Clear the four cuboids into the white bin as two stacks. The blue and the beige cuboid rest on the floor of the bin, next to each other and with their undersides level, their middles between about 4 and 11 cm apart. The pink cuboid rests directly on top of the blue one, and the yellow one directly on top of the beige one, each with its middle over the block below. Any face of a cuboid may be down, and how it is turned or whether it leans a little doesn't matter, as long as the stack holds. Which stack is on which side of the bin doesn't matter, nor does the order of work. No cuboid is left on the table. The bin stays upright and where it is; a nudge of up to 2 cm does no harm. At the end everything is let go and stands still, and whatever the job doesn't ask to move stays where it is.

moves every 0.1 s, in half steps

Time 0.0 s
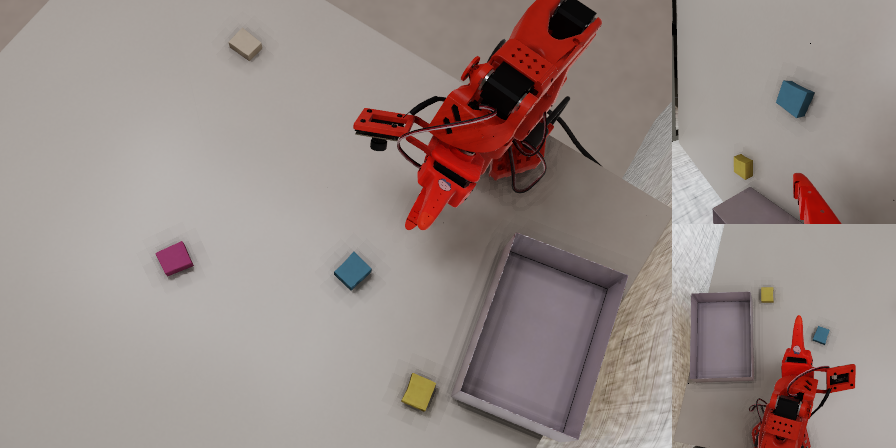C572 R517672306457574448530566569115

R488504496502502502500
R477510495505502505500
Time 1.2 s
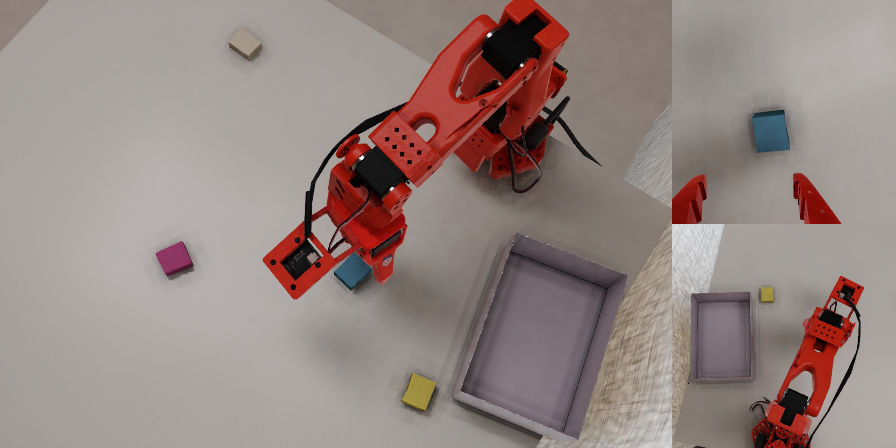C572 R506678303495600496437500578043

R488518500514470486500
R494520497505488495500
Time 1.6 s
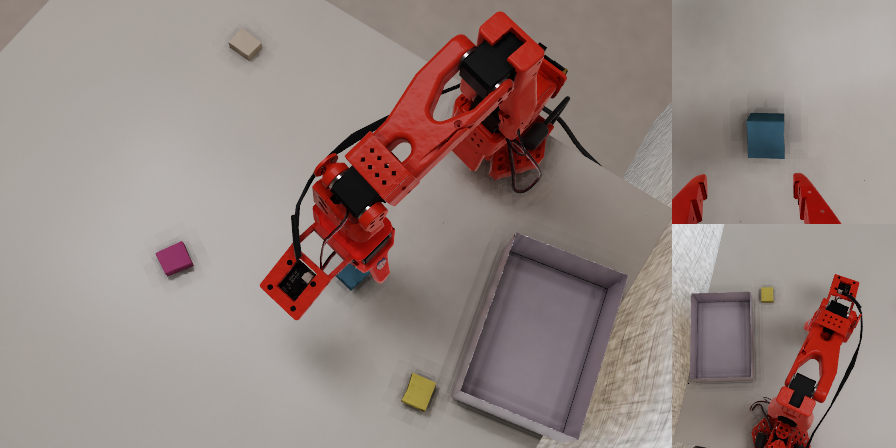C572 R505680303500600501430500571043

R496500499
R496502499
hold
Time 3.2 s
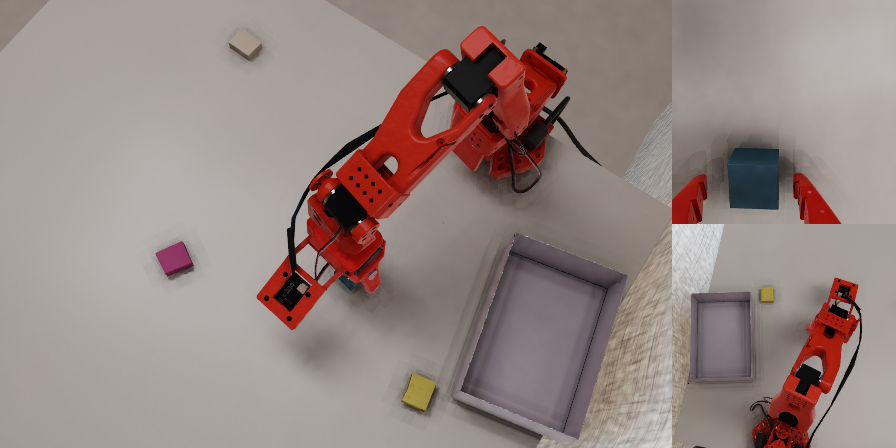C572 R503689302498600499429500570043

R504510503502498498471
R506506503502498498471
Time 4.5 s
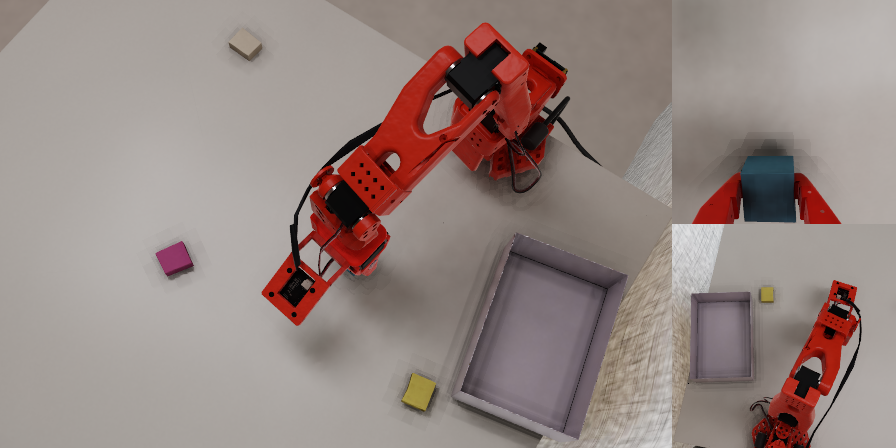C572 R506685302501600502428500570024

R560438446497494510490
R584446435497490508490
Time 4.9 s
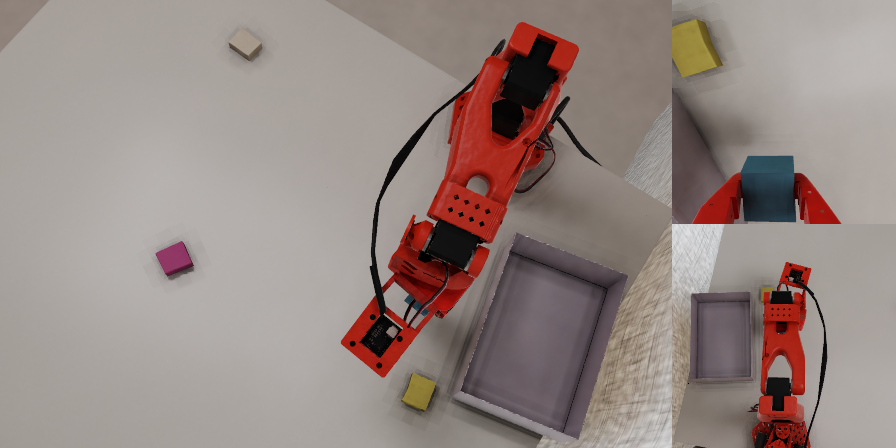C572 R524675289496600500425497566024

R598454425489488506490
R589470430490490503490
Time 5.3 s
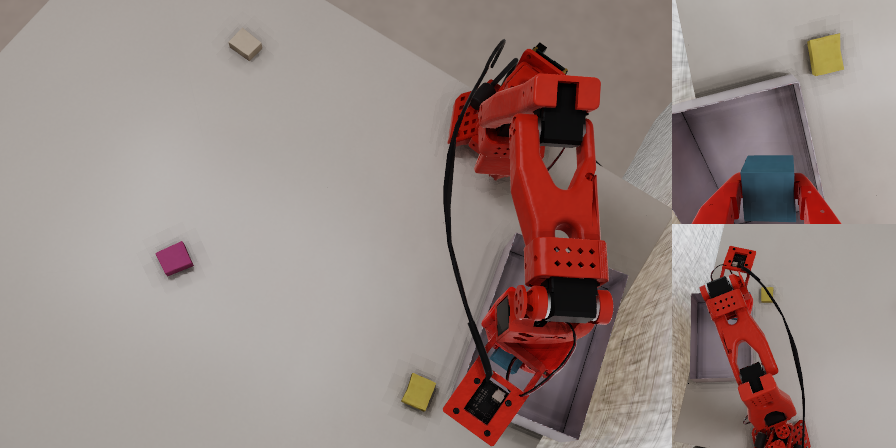C572 R541671277494600495421498561024

R554532463492490501490
R526542477494496499490
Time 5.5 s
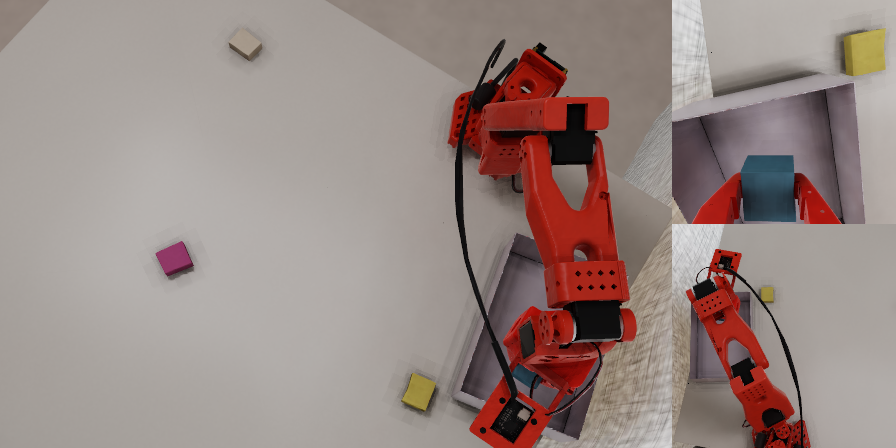C572 R546676274494600494420498559024

R506538485
R499522494
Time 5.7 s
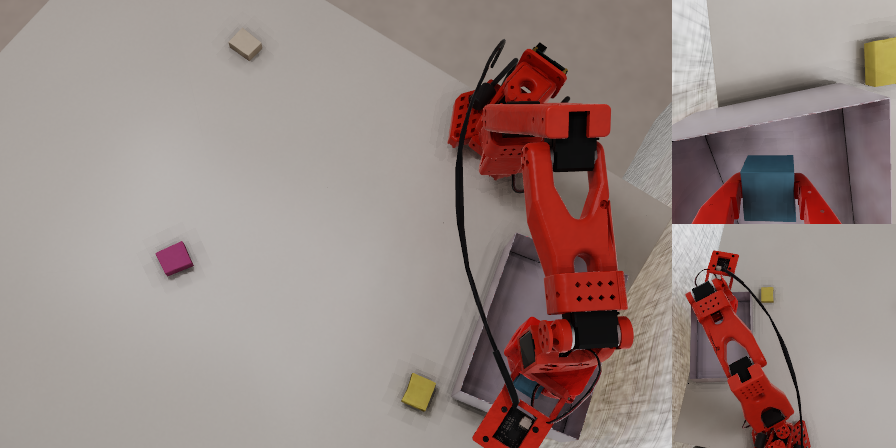C572 R546679273494600493419499559024

R500504498
R501496496
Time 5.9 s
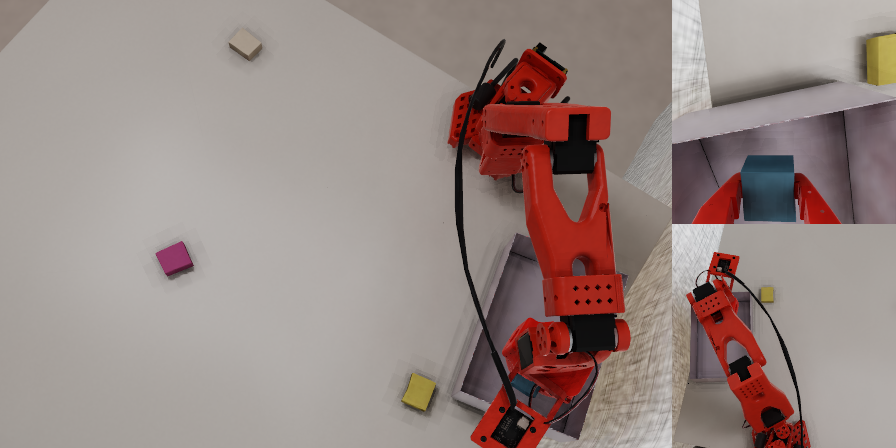C572 R546680273494600494419498559024

R503496496
R503498496
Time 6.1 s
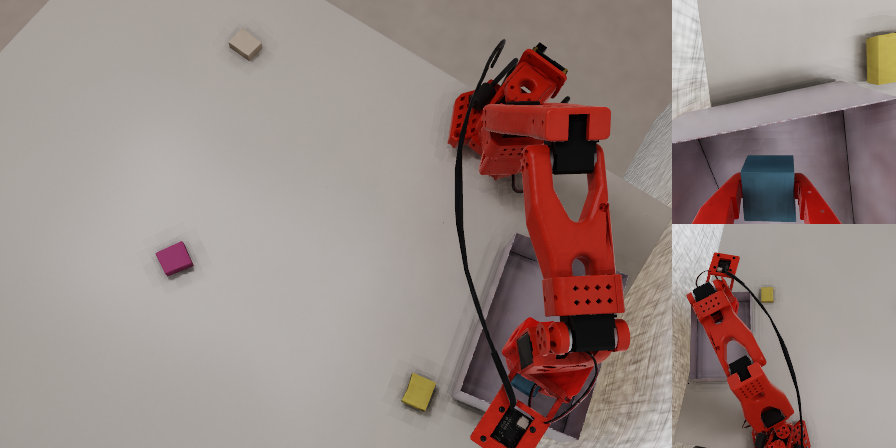C572 R546680273494600494419498559024

R503496494
hold
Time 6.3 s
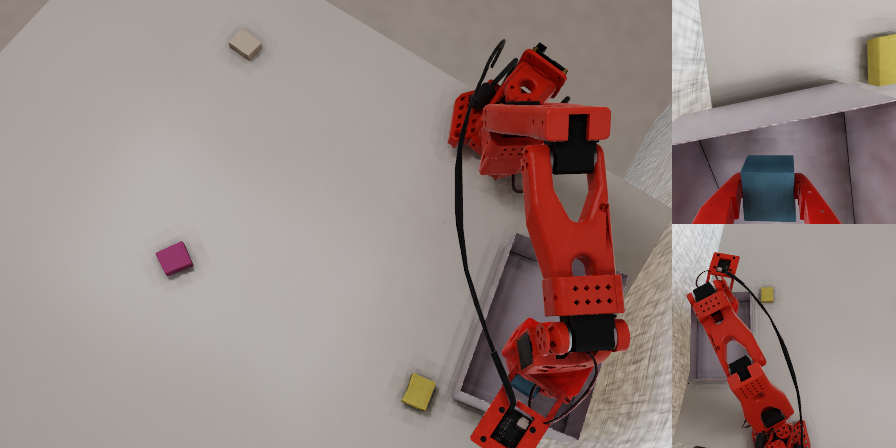C572 R546680273494600494419499559024

hold
R498516500500502500490
R494534501500504500490
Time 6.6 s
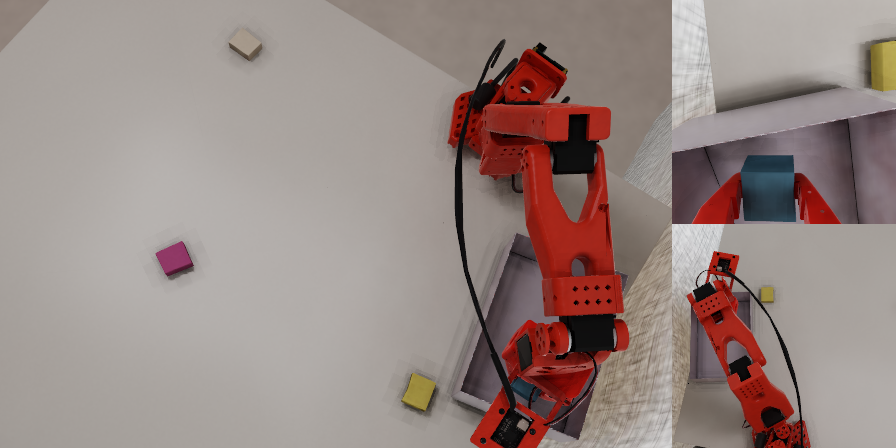C572 R546682272494599492420500559024

R493538503
R497534504
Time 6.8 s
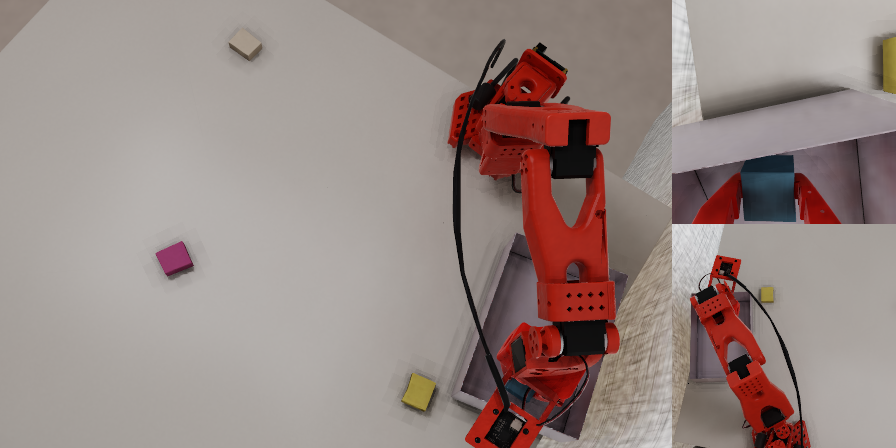C572 R546685272494599492420500560024

R500524502
R500518502
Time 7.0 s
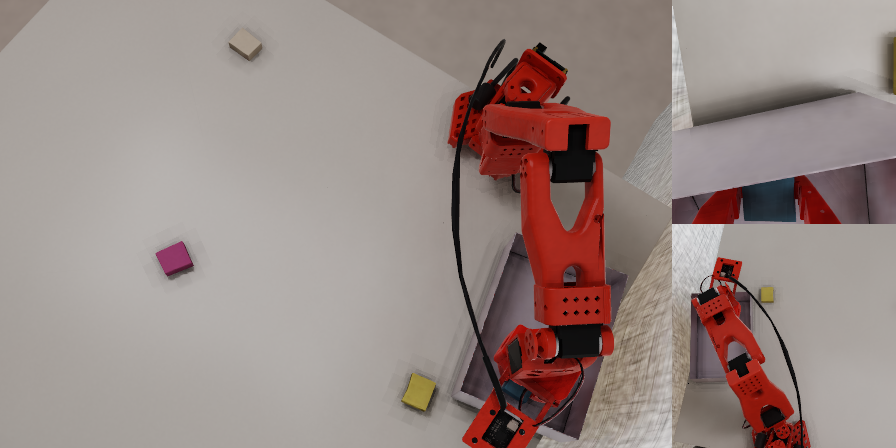C572 R545688272494600492420500560024

R498508502500500500515
R498504502500500500515
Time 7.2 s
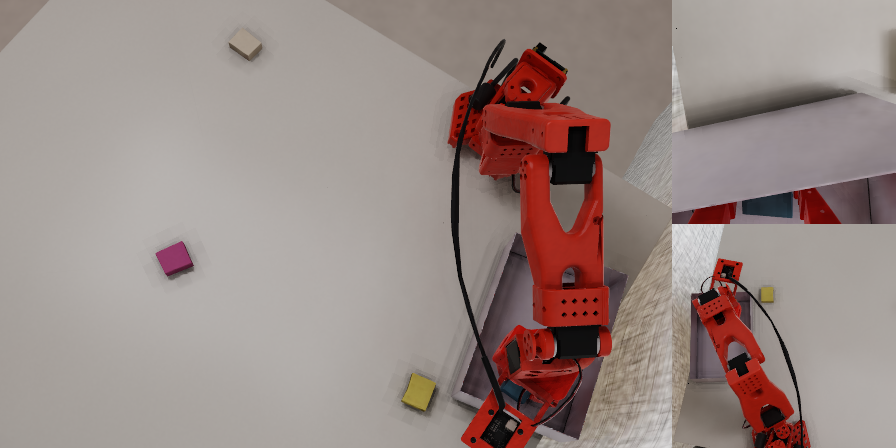C572 R545688273494600493420500560031

R500502502500500500512
hold
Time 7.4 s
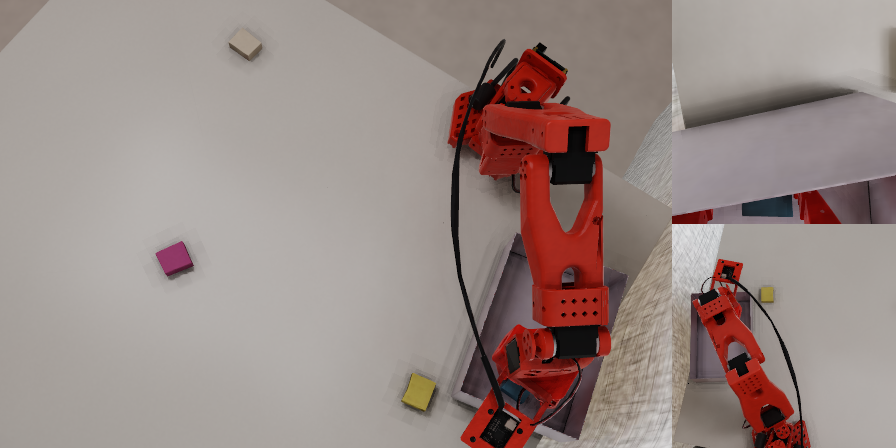C572 R545689273494600493420499560038

hold
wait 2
R500478502
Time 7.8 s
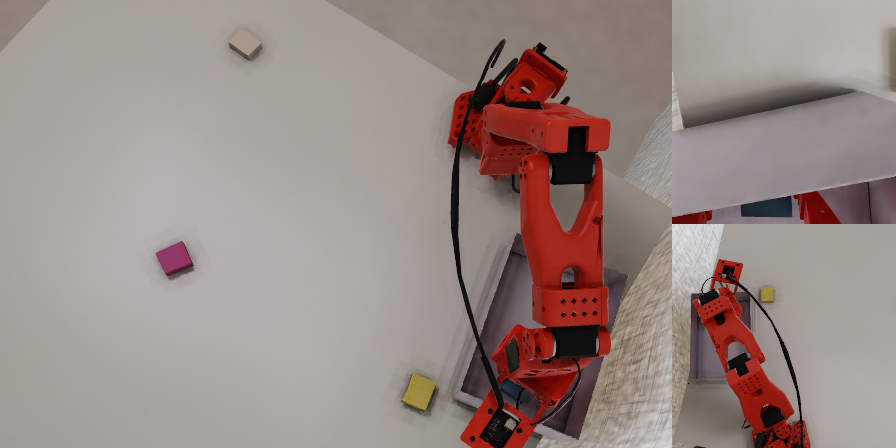C572 R545688273494600493420499560038

R497458504498502500500
R495426509498512500500
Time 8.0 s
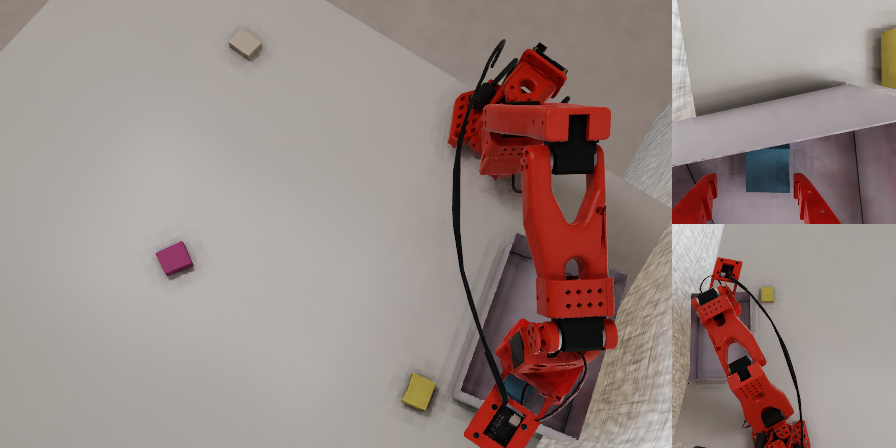C572 R545683274494600494421499561038

R488408516498522498500
R456428538494530499500
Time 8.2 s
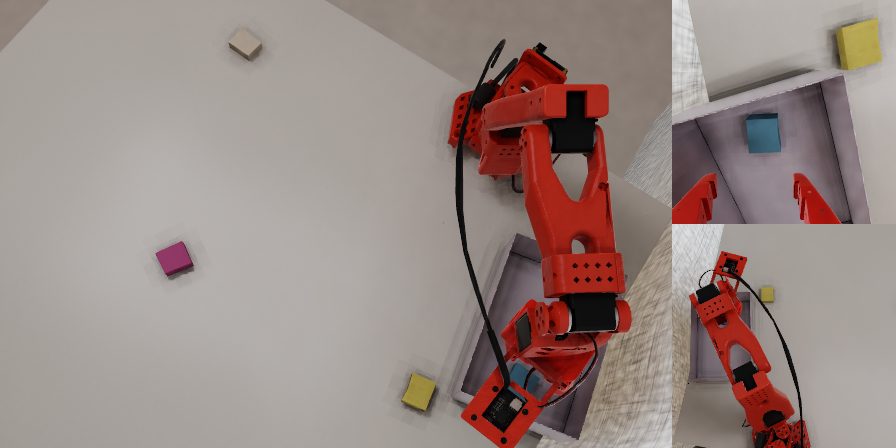C572 R543674276494599492427501568038

R428458566496534499500
R415488583500540498500
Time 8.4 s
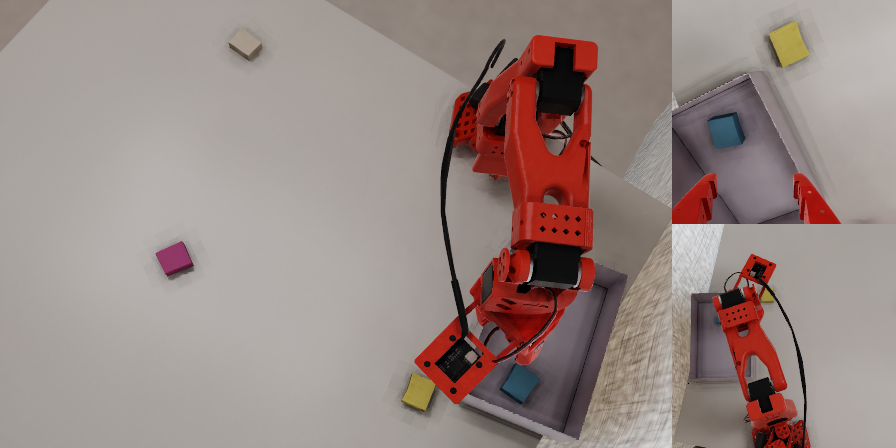C572 R535670284493599491438503579038

R416504581498542498500
R416512581498542500500
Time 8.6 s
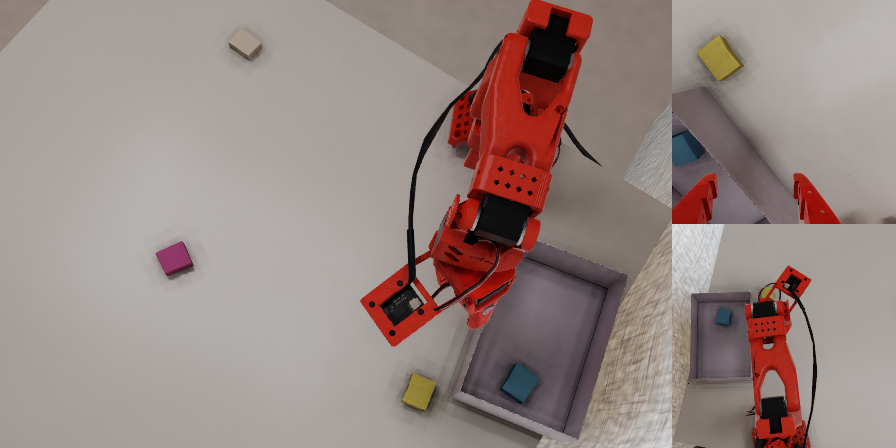C572 R525671292492599492452504587038

R418512579496544499500
R423512582498546500500
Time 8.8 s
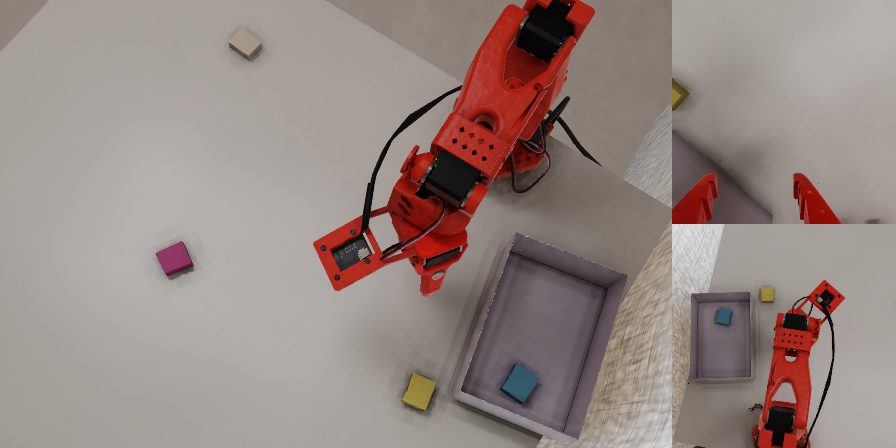C572 R516672301491599492467505594038

R429512585498548500500
R433512587498548500500
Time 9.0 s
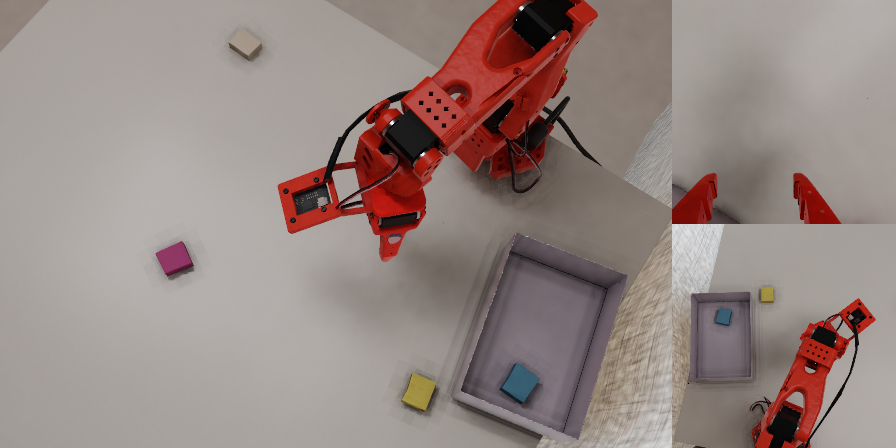C572 R509673310490599492485506599038

R436510590498546502500
R442510595498546502500
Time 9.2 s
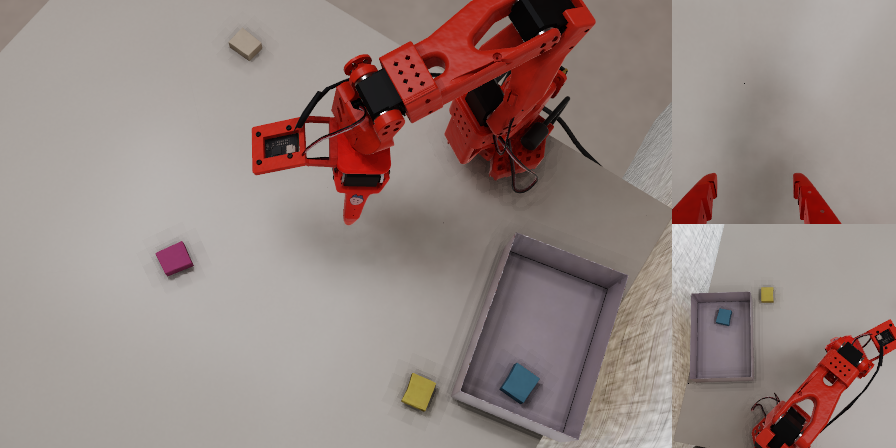C572 R502674319487599493502508600038

R445510597498548500500
R449510600498546500500
